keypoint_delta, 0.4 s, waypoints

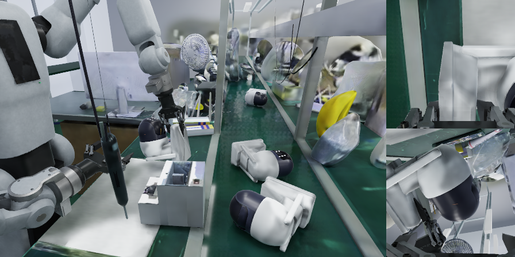R -239 337 638, 39 -1 92, -89 -26 37, 102. L -61 361 781, 24 97 4, -95 23 22, 43. Camera 517, 0 39 92, 100 0 0

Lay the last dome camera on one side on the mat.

R500500500 L477516557532471379452491409
